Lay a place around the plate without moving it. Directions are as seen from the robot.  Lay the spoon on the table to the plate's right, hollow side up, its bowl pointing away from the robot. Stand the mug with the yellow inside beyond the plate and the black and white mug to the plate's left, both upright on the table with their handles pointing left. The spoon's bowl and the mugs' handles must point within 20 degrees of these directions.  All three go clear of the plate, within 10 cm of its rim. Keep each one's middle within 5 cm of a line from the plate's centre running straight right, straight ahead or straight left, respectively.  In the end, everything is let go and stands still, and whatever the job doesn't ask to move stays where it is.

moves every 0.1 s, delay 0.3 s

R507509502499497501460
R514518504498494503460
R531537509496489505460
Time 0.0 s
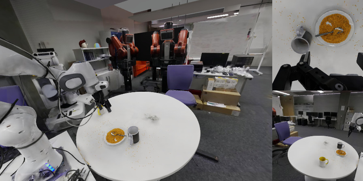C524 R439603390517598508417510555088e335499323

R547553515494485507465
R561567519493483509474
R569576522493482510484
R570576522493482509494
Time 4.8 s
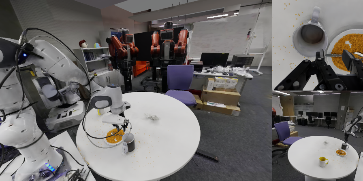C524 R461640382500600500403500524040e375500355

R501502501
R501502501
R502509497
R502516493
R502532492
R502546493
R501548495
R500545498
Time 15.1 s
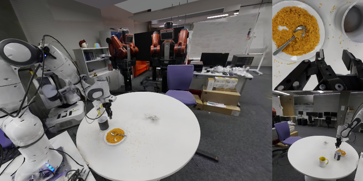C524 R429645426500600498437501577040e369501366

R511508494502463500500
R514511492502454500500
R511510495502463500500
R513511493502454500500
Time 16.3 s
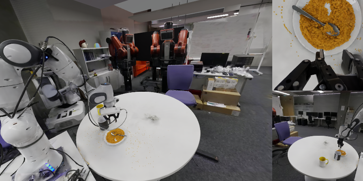C524 R438650414499600498407498463040e374502365

R521513488502442499500
R525514484502441499500
R528515481501445499500
R527515483501460499500
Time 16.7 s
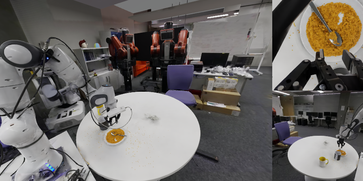C524 R441652410499600499434498425040e377503364

R526514487501473499500
R519511495502484499500
R513509502502491499500
R509506507502494499500
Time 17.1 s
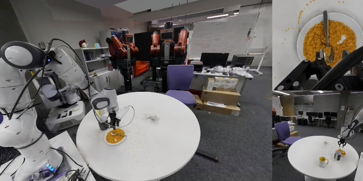C524 R447654403499600498465498406040e380504364

R507505509502496499500
R507504509502497499500
R507504508502497499500
R506504506
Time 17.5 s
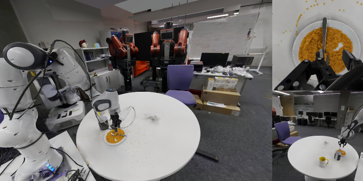C524 R448655401499600499470498405040e382505364

R504503504
R502502502
hold
hold
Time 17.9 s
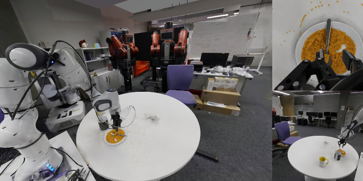C524 R450656403500600500473500404040e384505364

R498499501
R498499500
R499499500
hold
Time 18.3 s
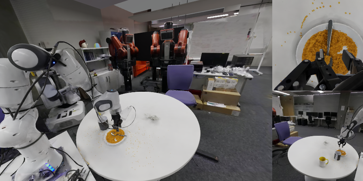C524 R450657403500600500473500404040e384506365

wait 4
R500506499
R500514499
R500530499
R500545498
R500547499
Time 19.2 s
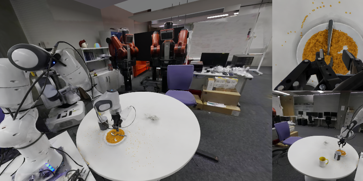C524 R450657404500600500473500404040e386507365

R501545499
R503533501
R504524503
R505514503
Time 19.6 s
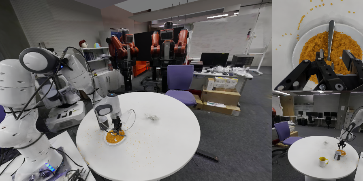C524 R449668403500600500473500404040e391511369

R504509503
R503505502
R503504502
R502503502500501500460
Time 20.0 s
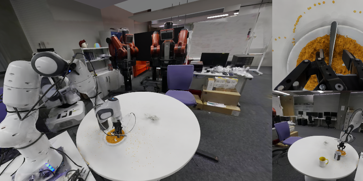C524 R450673403500600500472500404040e395514371

R502503502500501500460
R501503501500501500462
R501503501500501500472
R500502501500501500481
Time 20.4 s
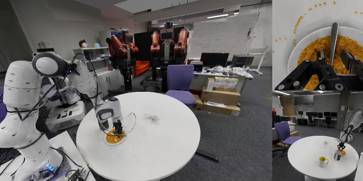C524 R450673403500600500472500404028e395515371

R500501500500501500491
R500501500500501500493
R500501500500500500493
R500492500500501500493
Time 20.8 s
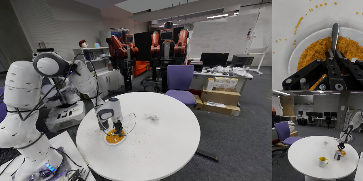C524 R450674403500600500472500404007e396515372

R500483500
R503475495499508500493
R505467489499516500493
R507465478499532501493
R508467469499546502493
R507473464499556502493
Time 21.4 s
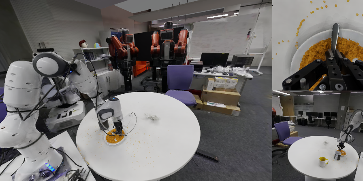C524 R452672404501600501467501406007e395514371

R504478463499561502493
R501483466499563503493
R500486468499564503493
R500488471500565503493
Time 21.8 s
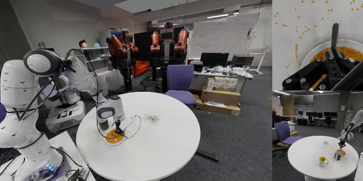C524 R459666395502600501425502433007e393512368

R501490472500565502493
R502493474500565502493
R502497476500565503493
R501506480500560503493
